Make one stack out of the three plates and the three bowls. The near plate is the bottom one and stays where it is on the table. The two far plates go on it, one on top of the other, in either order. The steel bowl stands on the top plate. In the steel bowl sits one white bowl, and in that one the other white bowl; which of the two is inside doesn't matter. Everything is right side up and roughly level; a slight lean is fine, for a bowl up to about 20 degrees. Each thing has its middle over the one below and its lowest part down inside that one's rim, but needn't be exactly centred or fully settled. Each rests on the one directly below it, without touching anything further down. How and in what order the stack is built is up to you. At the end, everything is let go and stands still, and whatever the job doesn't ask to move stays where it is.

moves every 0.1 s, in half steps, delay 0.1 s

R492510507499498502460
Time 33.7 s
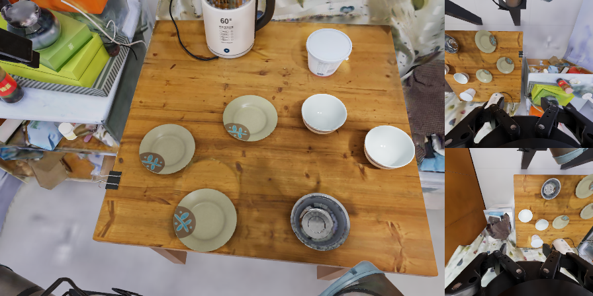C562 R599584315505587549401500510087 L418585332505589546400500509087

R486518514499498502460
R465544534495494503460
R449566551492490507490
R424594575486482512460
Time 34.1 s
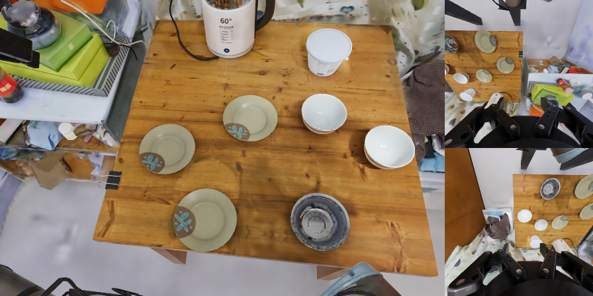C562 R597587317504588548400499509070 L418585332505589546400500509087

R403616594480476515467
R389632609475468521481
R379642615471462523482
R374646622466456526488
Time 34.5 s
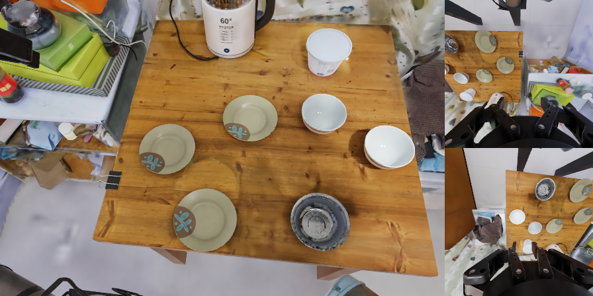C562 R587599327494591542400493500037 L418585332505589546400500509087

R371648622463452530500
R370646624459448531500
R370646624458444533500
R370648624457442535500
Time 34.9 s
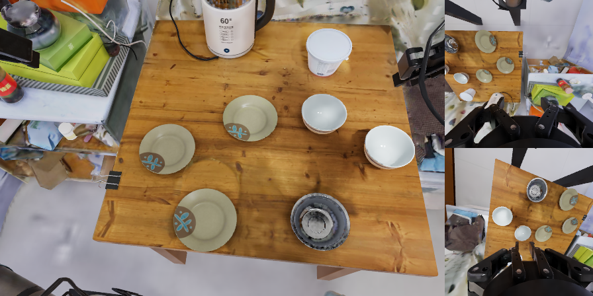C562 R574614340479594527403482485029 L418585332505589546400500509087

R371648622456442536500
R371650622456442536500
R371650619457444535500
R372652618460446534500
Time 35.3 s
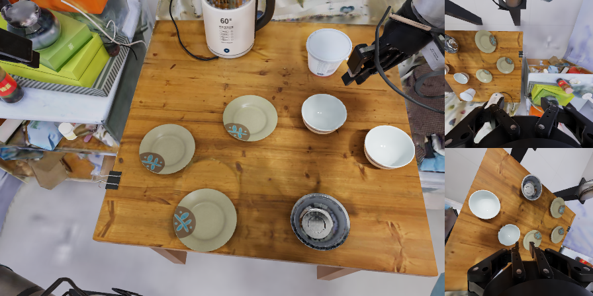C562 R557634357460592500414462466029 L418585332505589546400500509087

R372654615461448533500
R372658610463454530500
R373660606467458528500
R382654590472464521500
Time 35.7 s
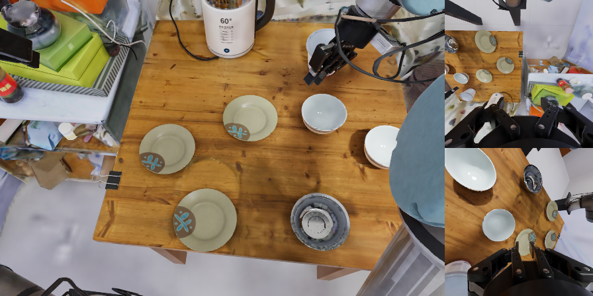C562 R544649369451584478427447457029 L418585332505589546400500509087

R391646574478472518500
R415620547484480513500
R436596528490486510500
R460564514493492505500
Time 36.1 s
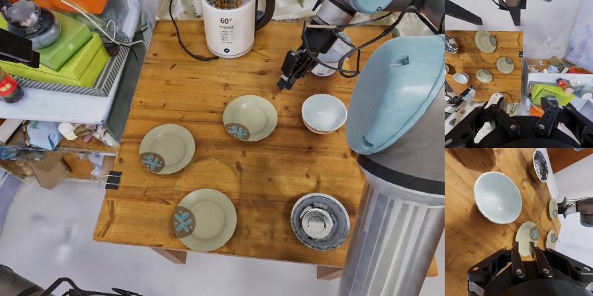C562 R529669380448576461440435454029 L418585332505589546400500509087

R477540507496494502500
R487522503
R493510502
R497506500
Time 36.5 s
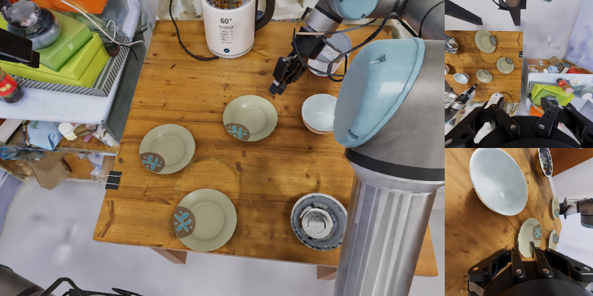C562 R526675382448574458442433454029 L418585332505589546400500509087

hold
hold
hold
hold
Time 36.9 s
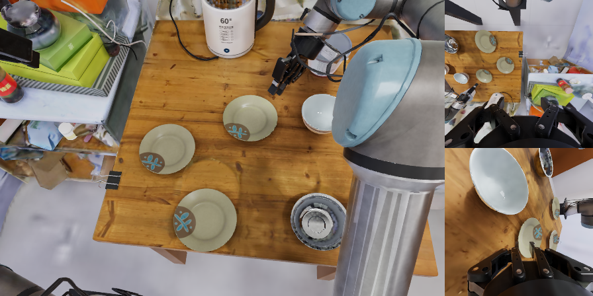C562 R525675382448574457442433454029 L418585332505589546400500509087

R498506499
R497512497
R491530492
R483548486
R472556477
R463558470
R463546470
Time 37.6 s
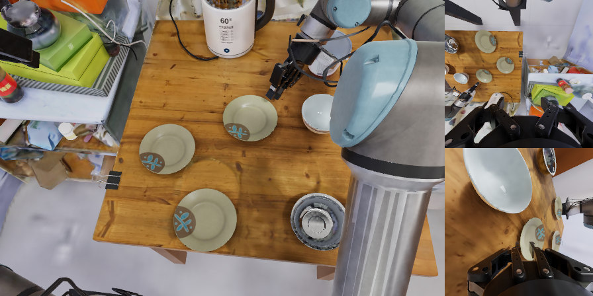C562 R524680380449574457442433453029 L418585332505589546400500509087

R466532472
R475518480
R484508487
R492500494
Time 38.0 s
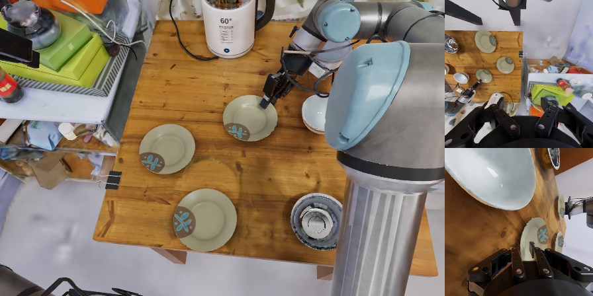C562 R520685377449574457442433454029 L418585332505589546400500509087

R495498496
hold
hold
hold
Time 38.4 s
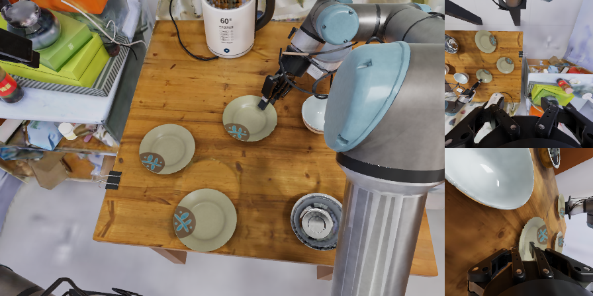C562 R519685376449574457442433454029 L418585332505589546400500509087

hold
hold
hold
R502498501502500501470
R502498501502500501470
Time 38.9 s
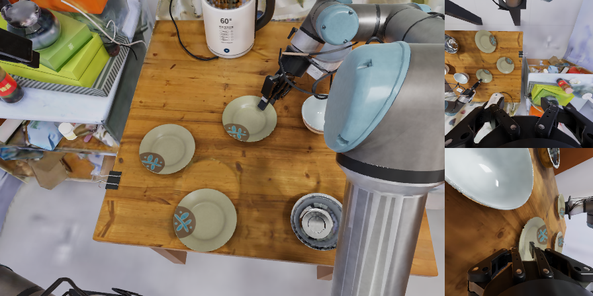C562 R518685376449574457442433454029 L418585332505589546400500509087

R502498501502500501470
hold
R500498500500500500480
R500498500500500500491
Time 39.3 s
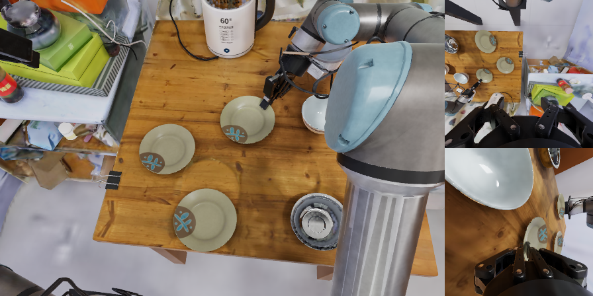C562 R519685376448574458442433453009 L418585332505589546400500509087

R500490500498500499491
R500482500498500499491
R500456500
R500432500
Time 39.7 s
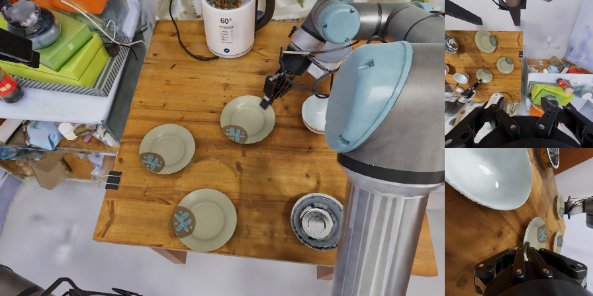C562 R519684376448574458442433453008 L418585332505589546400500509087

R494414485
R488402470499500502493
R471404428496500505494
R455410390495500506495
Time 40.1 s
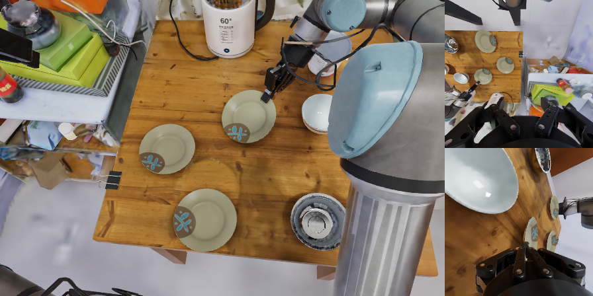C562 R518674375448574457442433453004 L418585332505589546400500509087

R439428353492500509495
R429440327490500512495
R423458312489500514495
R420470302487500516495
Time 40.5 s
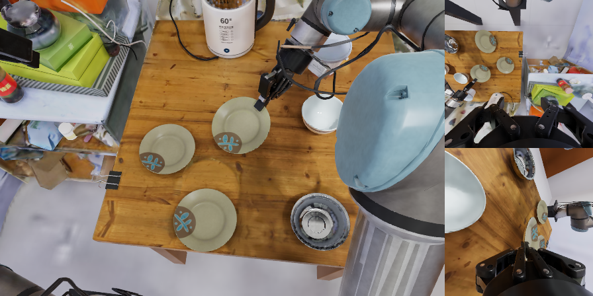C562 R512665360445571456445430455004 L418585332505589546400500509087

R419484298487500516495
R418494295487500516495
R420506302487500513495
R424516310487500513495
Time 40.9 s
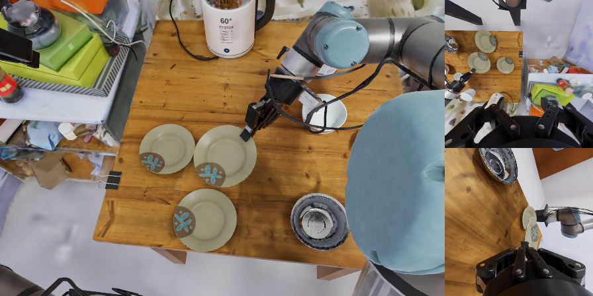C562 R503662336441565452450424459004 L418585332505589546400500509087

R432530330490500510495
R439542346491500508495
R452558381495500506495
R463572411496500505495
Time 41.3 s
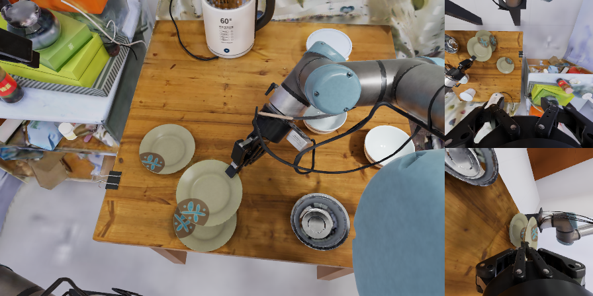C562 R494665315438560449453420462004 L418585332505589546400500509087

R478574444
R488572467
R492562481
R496548489
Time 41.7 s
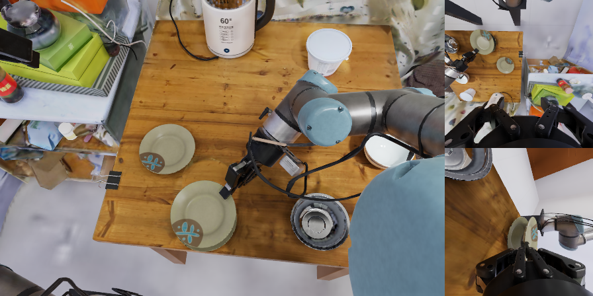C562 R491673307437559449455419463004 L418585332505589546400500509087

R498532493
R498520496
R498512496
R498508499
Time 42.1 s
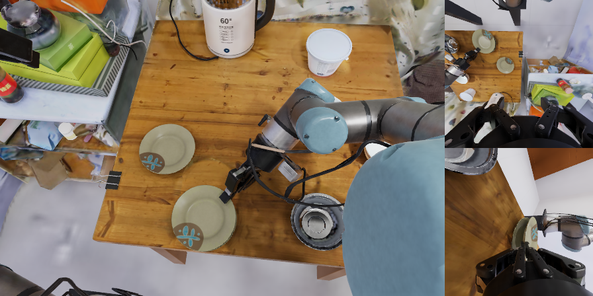C562 R491677306437559449455419463004 L418585332505589546400500509087

R498504499
hold
hold
hold
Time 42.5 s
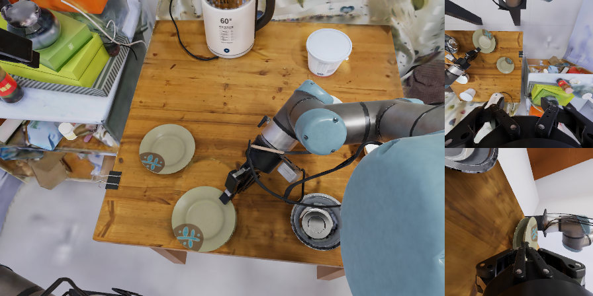C562 R491678306437558449455419464004 L418585332505589546400500509087

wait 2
R500498500500500500514
R499498502500500500511
R500498503503500497511
R502500504506500492511
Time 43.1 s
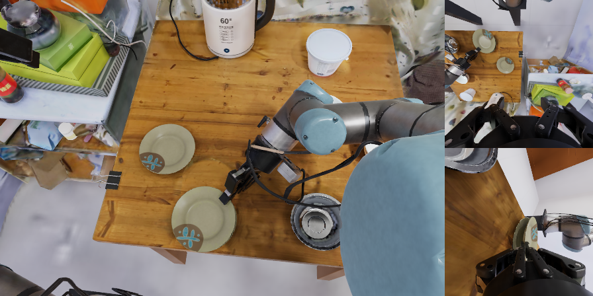C562 R491678306437558449454419464007 L418585332505589546400500509087

R509500508510500488506
R514502511514500483500
R525498520514500483500
R535494530514500483500
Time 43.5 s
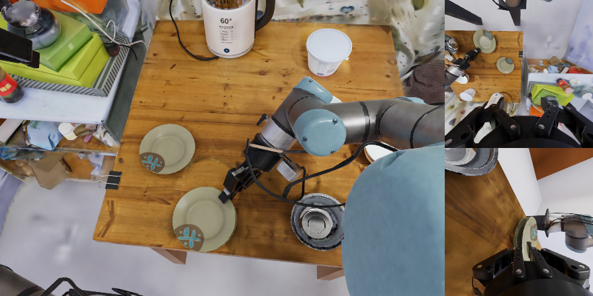C562 R491678307440563451451422461015 L418585332505589546400500509087

R525478564509506489500
R513462595505510494500
R481454639501520498500
R453452670497526503500
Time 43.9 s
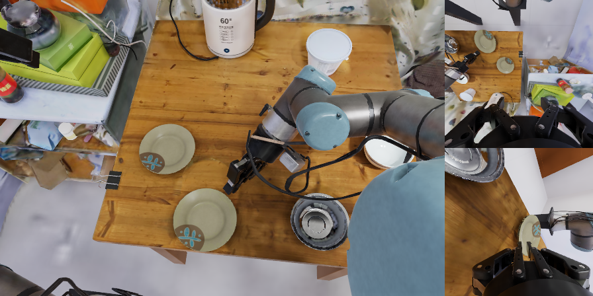C562 R494676314442568455446427458015 L418585332505589546400500509087

R424464690495532506500
R403474700495536509500
R393496684495534509500
R389512667497530507500
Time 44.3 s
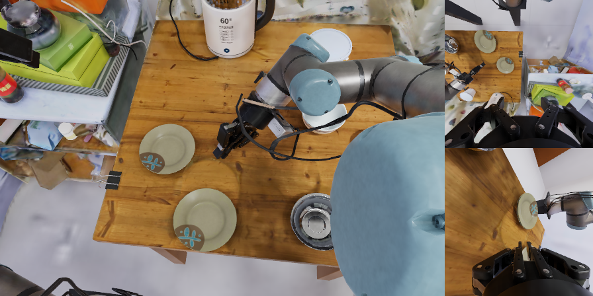C562 R486671336436566462443425466015 L418585332505589546400500509087

R406528622496522505500
R423536582497514503500
R450532547499508502500
R470524525
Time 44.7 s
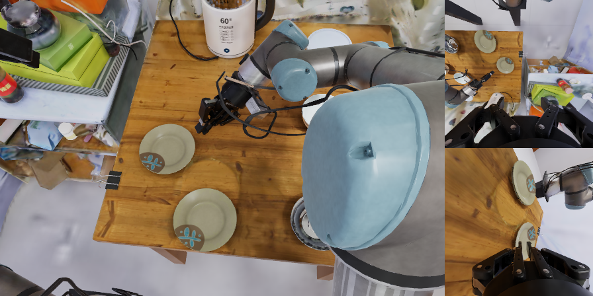C562 R475672352431564468441424473015 L418585332505589546400500509087

R486516512
R493510505
R497508503
R499506502
